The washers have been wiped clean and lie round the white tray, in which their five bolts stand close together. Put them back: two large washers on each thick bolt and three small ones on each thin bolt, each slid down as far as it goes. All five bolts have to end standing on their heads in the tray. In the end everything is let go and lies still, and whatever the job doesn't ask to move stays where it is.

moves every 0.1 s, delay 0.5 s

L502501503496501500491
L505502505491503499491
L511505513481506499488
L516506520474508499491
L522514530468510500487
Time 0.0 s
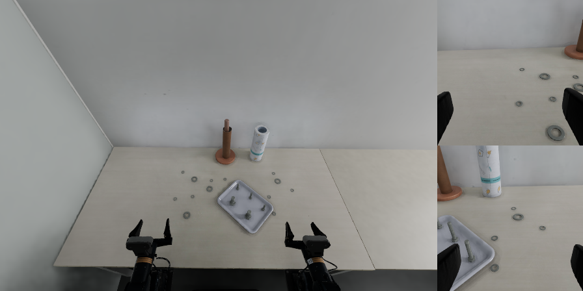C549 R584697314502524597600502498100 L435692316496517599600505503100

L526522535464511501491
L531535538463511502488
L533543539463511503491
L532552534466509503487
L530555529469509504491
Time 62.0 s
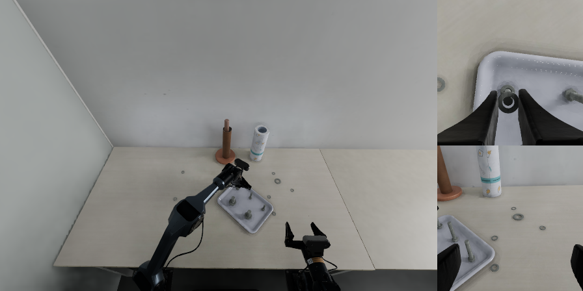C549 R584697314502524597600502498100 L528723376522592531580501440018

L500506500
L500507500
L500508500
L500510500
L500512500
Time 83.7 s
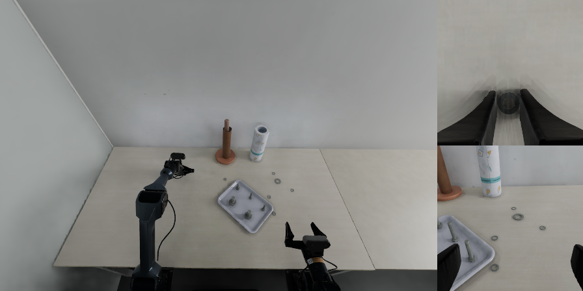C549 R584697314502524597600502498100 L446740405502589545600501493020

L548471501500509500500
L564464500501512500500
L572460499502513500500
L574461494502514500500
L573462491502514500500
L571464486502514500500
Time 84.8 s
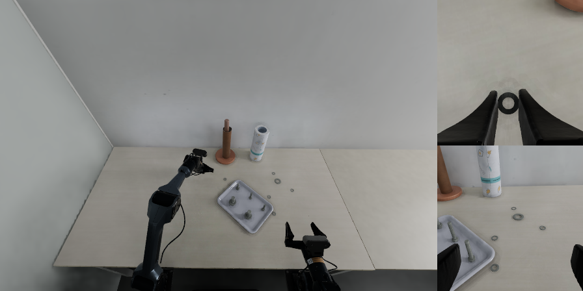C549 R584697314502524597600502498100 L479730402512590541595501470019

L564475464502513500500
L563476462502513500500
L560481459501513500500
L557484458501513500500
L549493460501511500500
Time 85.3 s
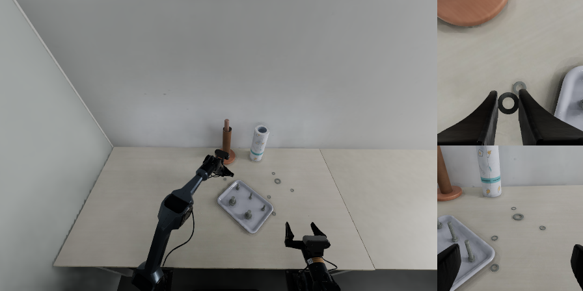C549 R584697314502524597600502498100 L508722391521590538588500452019

L543499463501510500500
L532506472501507500500
L524511480501505500500
L514512490
L506511496
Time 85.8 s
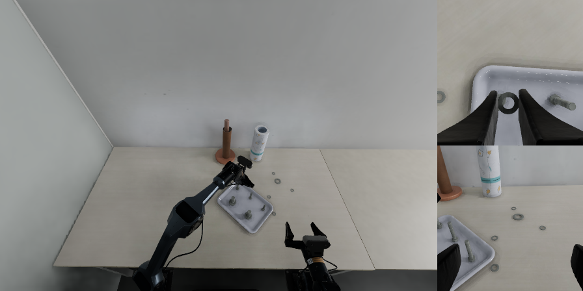C549 R584697314502524597600502498100 L534716374529590534576500435019

L502505499
hold
L500497502
L500497502
L499497502
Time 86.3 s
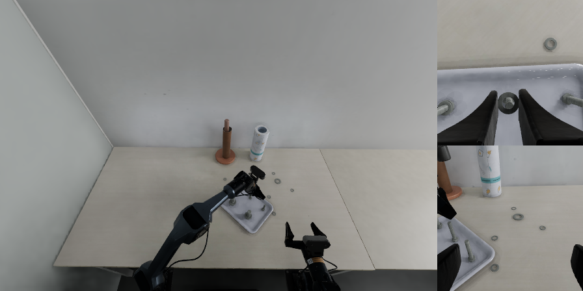C549 R584697314502524597600502498100 L546720363532590530569500428019

L500497502
L500497501
L500497500
L501497500
L501498500
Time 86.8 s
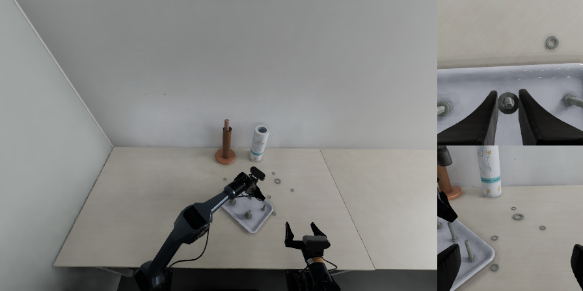C549 R584697314502524597600502498100 L546721363532590531569500428019

L501498500
L501498500
L501498500
L501498500
L501498500
L501498500
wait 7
L499502498
L498504496
L498505495
L498507496500501500500
L498506497
L499504498
L499503499
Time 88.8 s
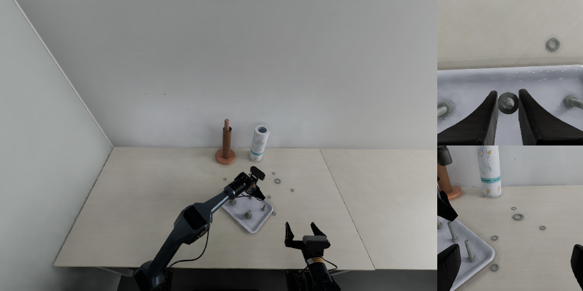C549 R584697314502524597600502498100 L546721364532590532570501428019

L499502499
L499502499
L499502499
hold
hold
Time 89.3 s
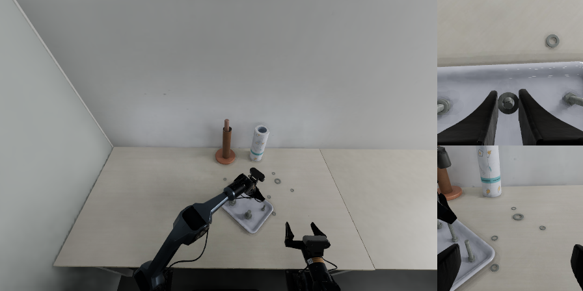C549 R584697314502524597600502498100 L546722363532589532570501428019

hold
hold
hold
L499501499
L498503498
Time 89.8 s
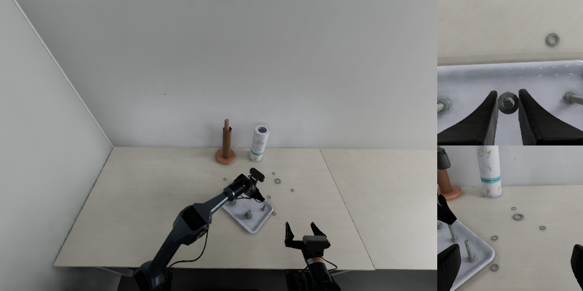C549 R584697314502524597600502498100 L545722362532589532569501428019

L497504498
L498505498
L499505499
L500504500
L500504500
L500504500
L500505500
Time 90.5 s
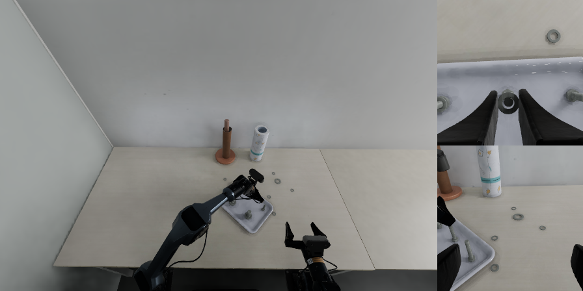C549 R584697314502524597600502498100 L545723362532590531569501428019

L500506500
L500506500
L500507500
L500509500
L500512500
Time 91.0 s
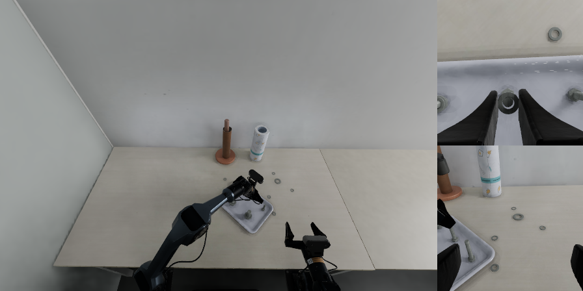C549 R584697314502524597600502498100 L544725362532589532569501428019

L500512500
L500513500
L500516500
L499515499
L499516499
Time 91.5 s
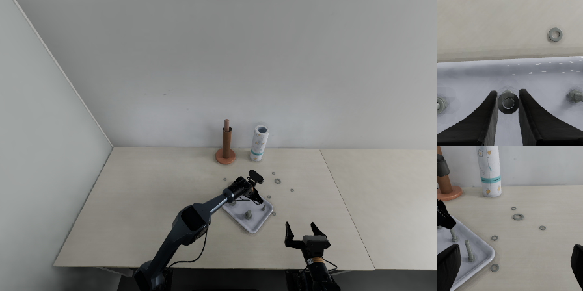C549 R584697314502524597600502498100 L545725362533589532569501428019

L499517499
L499515499
L499516499
L499517499
L499515499
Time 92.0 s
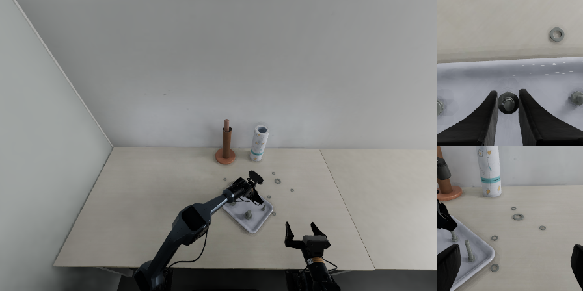C549 R584697314502524597600502498100 L545727362533589532569501428019

L499513499
L499510499
L499509499
L499509499
L499509499
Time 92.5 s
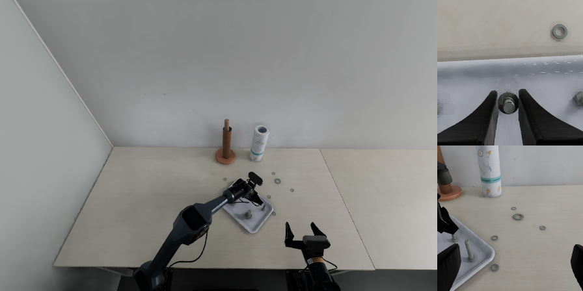C549 R584697314502524597600502498100 L545730362533589532569501428019

L499508499
L500505500
L500502500
hold
hold
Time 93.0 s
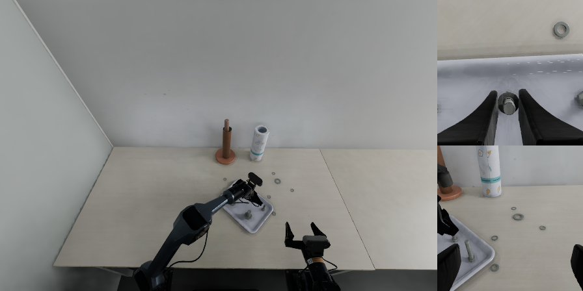C549 R584697314502524597600502498100 L545731362533589532569501428019

hold
L500499500500500500514
L500498500500500500514
L500490500500500500508
L500481500
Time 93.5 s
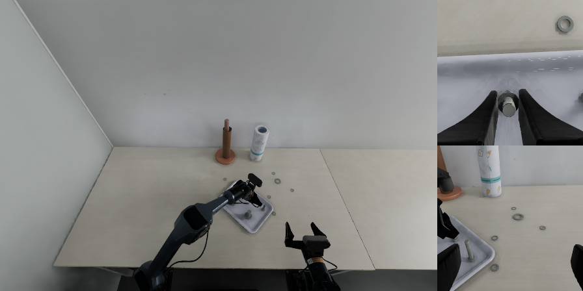C549 R584697314502524597600502498100 L544733362532589531569501428019

R500492503496500500494 L494461500
R499483505492500500494 L489442500501499500500
R499467519485500500491 L471433502501496499500
R499456532480500499494 L455433504501494499500
R499459551477500499491 L437449504501491499500
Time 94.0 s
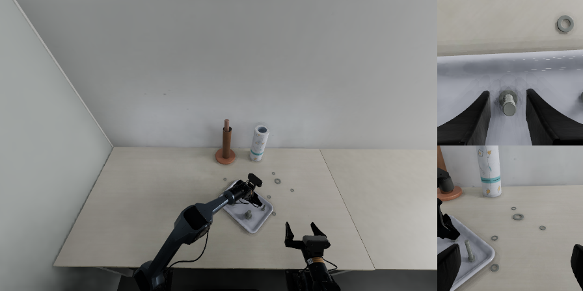C549 R584697314502524597600502498100 L544733361531590531569501428032

R500467563475499499494 L426465502499490500500
R501485571475500499491 L422479495499489501500
R502497573476499499494 L423485492500489500500
R502513573478500500491 L425491486501489499500
R503523571479500499494 L426496482501489499500
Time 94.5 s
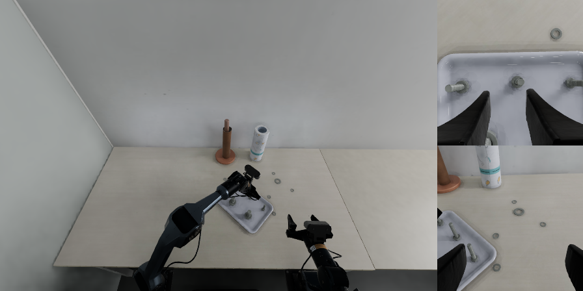C549 R584688321502542591600502497088 L536712362531589533572501430032

R504535567480500499491 L430502477501489498500
R504539564481500499493 L433506473501489498500
R504547558482500499491 L442508472501490499500
R504552554483500499494 L450510473501491499500
R504557546484500500491 L461509476501493499500
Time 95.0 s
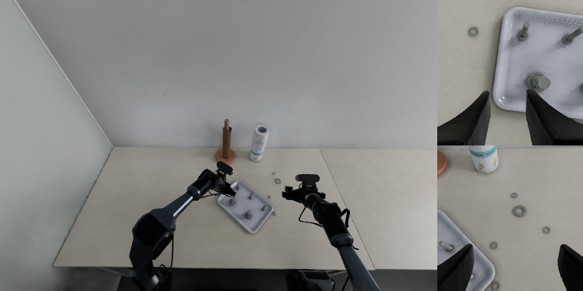C549 R584685350501570571600501497075 L504704359524590537582502443032

R504560541485500500493 L468508480501494499500
R504557532487500499491 L479505486501496499500
R503552526489500499494 L485504490501497499500
R503542518491500499500 L492501495
R502535513493500500500 L496500497
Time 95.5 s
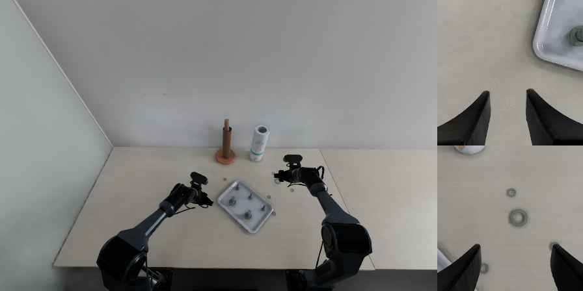C549 R586705375501587550600500497061 L478708348519590540589502455032

R502524508495500500500 L498499499
R501516506 L498499499
R501507503 L499499499
R501502502
R501499502
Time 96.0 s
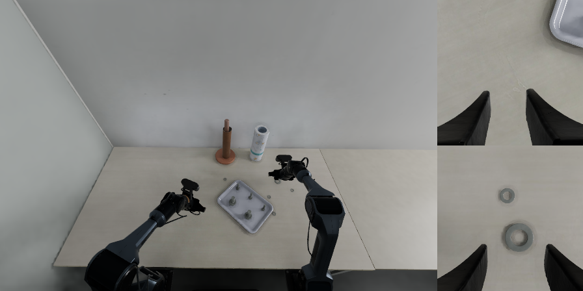C549 R587728387501594535600500497051 L471710343517590541591502459032

R501498503
R501498503
R501498502
hold
hold
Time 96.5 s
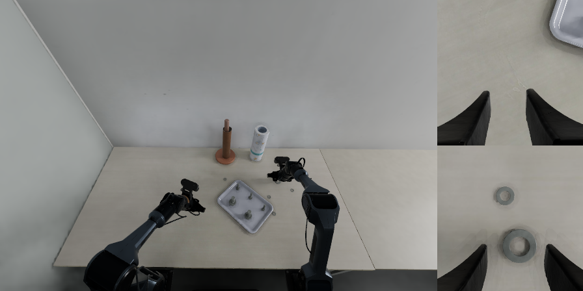C549 R588734388501595531600500497051 L471710342517589541591501459032

hold
R502506499
R503511499
R504515499
R504518499
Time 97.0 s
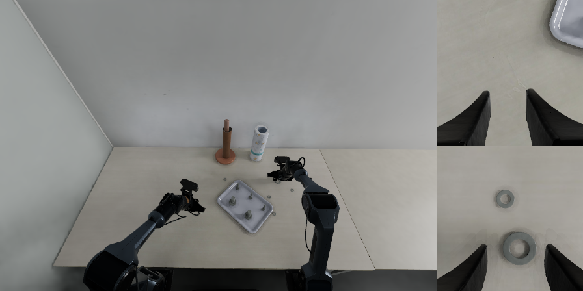C549 R588734389501595532600500497051 L470710342517589541591501459032

R503517499
R502516499
R501511500
R501508500
R501505500
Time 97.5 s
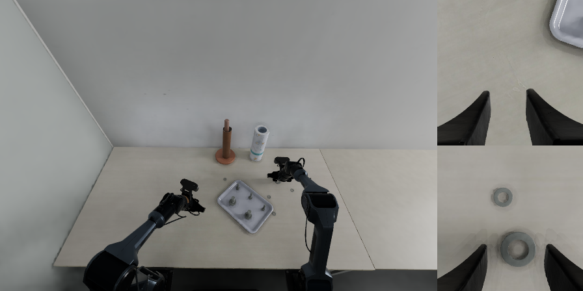C549 R588736388501595531600500497051 L470710342517589541591501459032

R501504499
R501504499501500500493
R501504499501500500493
R500504498
R500504498
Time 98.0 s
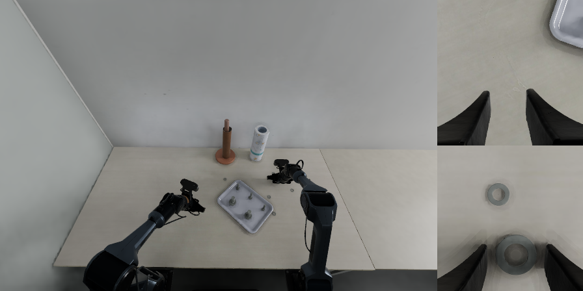C549 R589741388502595531600499497051 L470710342517589541591501459032

R500504497
R500503497
R500503498499500500488
R500502498499500500488
R500501498498500500493
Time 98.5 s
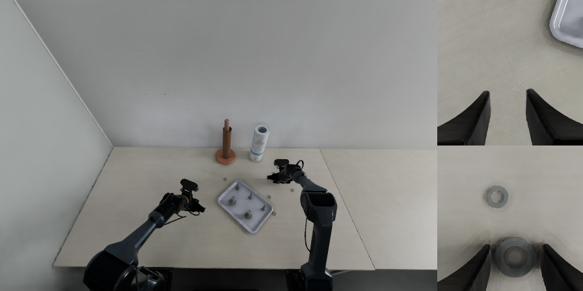C549 R589741389502595532600499497045 L470710342517589541591501459032

R500500498
R497492497
R494484496499499500500
R480470489499496500506
R465456485500493500500
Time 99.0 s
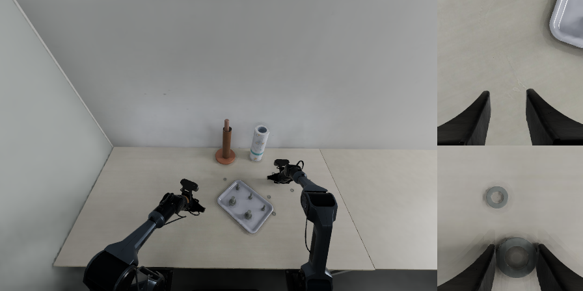C549 R589741389502594533600499497036 L470710342517589541591501459032

R450449479501490500500
R441450473502489500500
R439457464501488500500
R441462459501488499500
R444468453501487499500
R446472450502487499500
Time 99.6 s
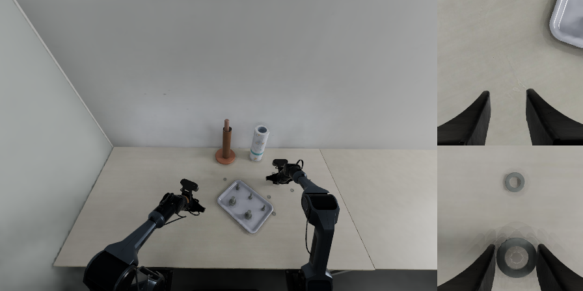C549 R583734384500595530600500501036 L470710342517589541591501459032

R450478446502487500500
R454482445502486500500
R462488448502487500500
R467492454503488500500
R475498465504491501500
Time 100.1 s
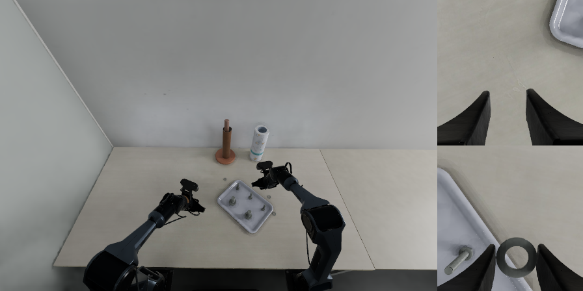C549 R558720368494595529598500519036 L470710342517589541591501459032

R480502474504493501500
R487503487505495502500
R491502496505497502500
R494497502504498502500
R494493504504499502500
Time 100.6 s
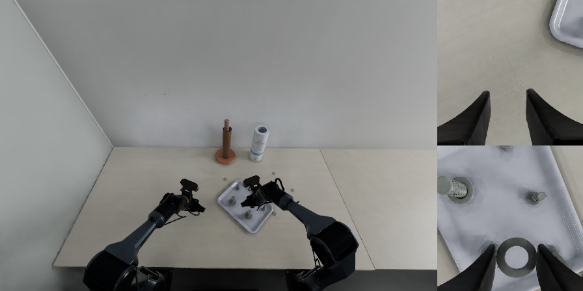C549 R542718344490596526593500537036 L470710342517589541591501459032

R495491505504499501500
R495491505504500501500
R496491505503500501500
R495491505503499501500
R496492505503499501500
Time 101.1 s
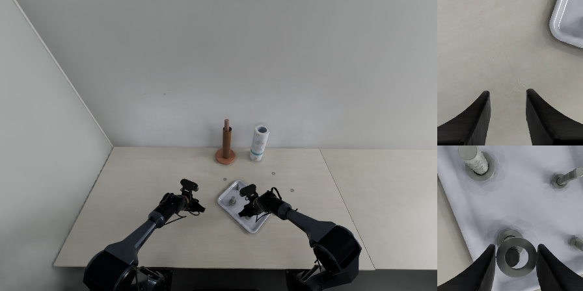C549 R539722338488596526591500542036 L470710342517589541591501459032

R496493504503499501500
R497495504
R498497503
R499498502
hold
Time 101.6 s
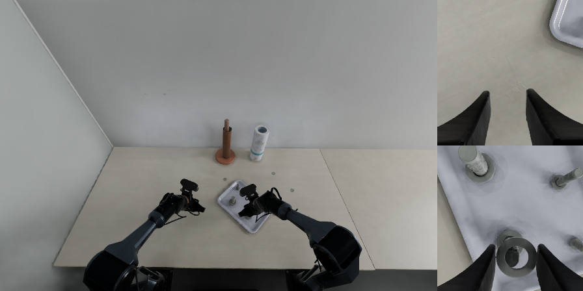C549 R539721338489596527591499542036 L470710342517589541591501459032

hold
hold
R499502498
R499503495
R499504493500499500500
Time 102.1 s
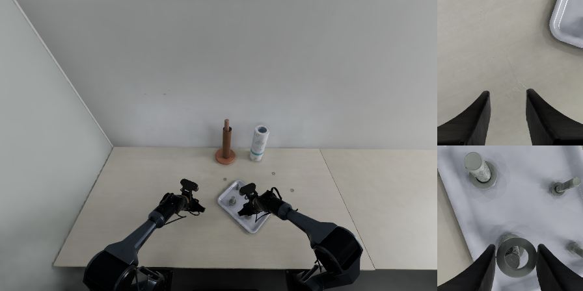C549 R538720339488595529591499542036 L470710342517589541591501459032

R501507492
R502508492
R503508493
R503507494
R503506495
R503505495
R503505495
R503504496
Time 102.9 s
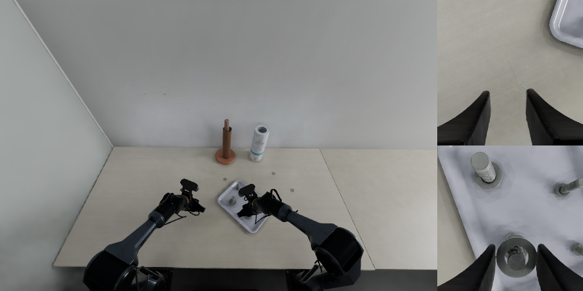C549 R537720338486594530590499543036 L470710342517589541591501459032

R503503497
R502502498
R501502498
hold
hold
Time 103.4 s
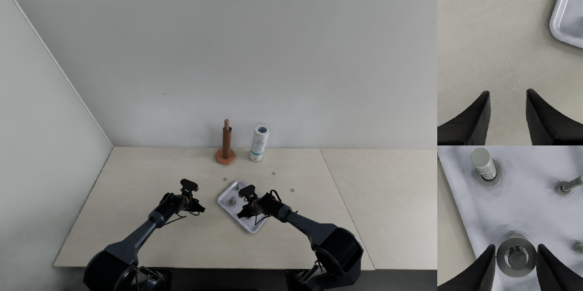C549 R537721338487594530590499543036 L470710342517589541591501459032

hold
R501501499
R502503498
R502504498
R501504499
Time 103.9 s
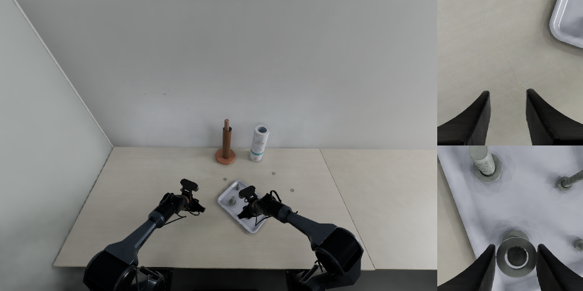C549 R537722337487595529590499543036 L470710342517589541591501459032

R500504500
R500504500
R500505500
R500506500
R500506501
R500507500
R500508500
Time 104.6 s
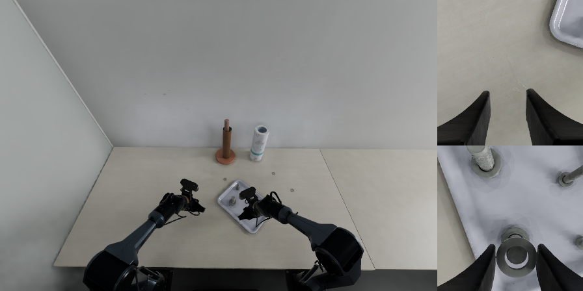C549 R538723336487595529590499543036 L470710342517589541591501459032

R500508500
R500510501
R499511501
R500510500
R500510500
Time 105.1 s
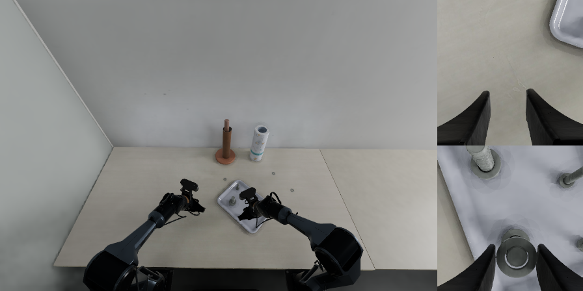C549 R538724336487594530590499543036 L470710342517589541591501459032

R500511500
R500511500
R500511500
R500511499
R500510499
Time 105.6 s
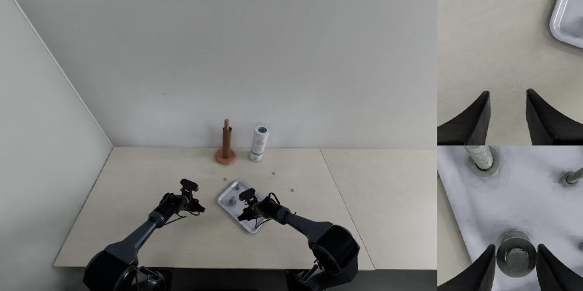C549 R538727336487594530590499543036 L470710342517589541591501459032

R500507500
R500505500
R501504500
R501504500
R500504500
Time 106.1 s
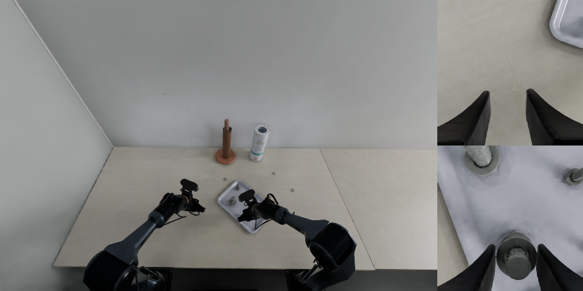C549 R538729336487594530590499543036 L470710342517589541591501459032

R500503499
hold
hold
hold
R500500500500499500514
R500500500500499500514
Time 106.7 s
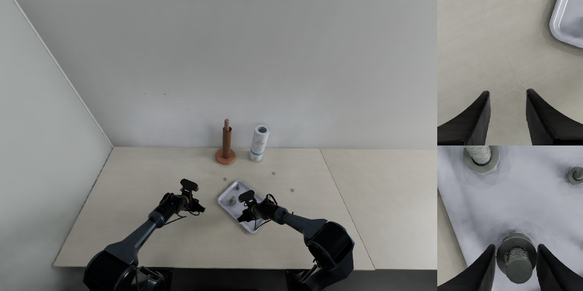C549 R538731336487595530590499543036 L470710342517589541591501459032

R501491500500500500509
R501482500
R506462502499504500500
R511445506500507500500
R526445520500517500500
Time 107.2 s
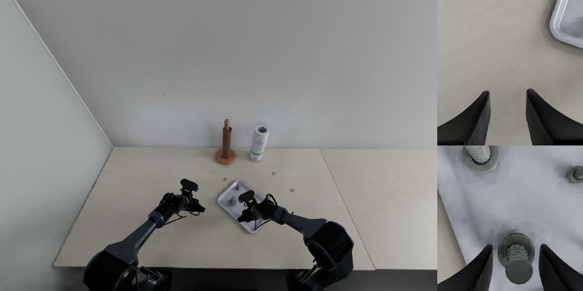C549 R538731336487595530590499543045 L470710342517589541591501459032

R539454530500526500500
R549479541499533500500
R555499547500535499500
R554520547500533499484
R552532544500530499484
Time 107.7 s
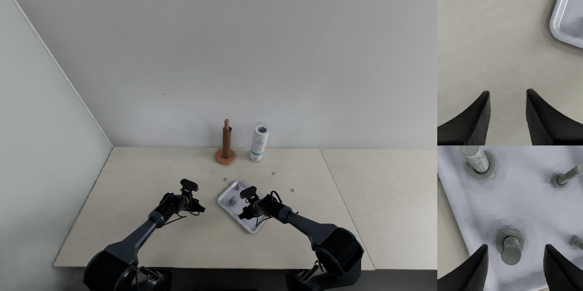C549 R540720338489595530592498540049 L470710342517589541591501459032

R542536537501524501491
R535536532502519501500
R525532524502513501500
R518527519502509501500
R510519513503505501500
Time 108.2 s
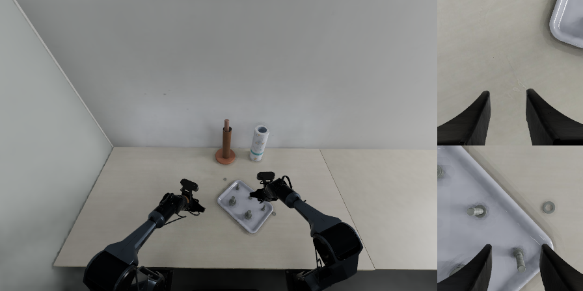C549 R559718354504595531600497498039 L470710342517589541591501459032

R506513509502503501500
R504505506
R504502502
R504500501
R503499502
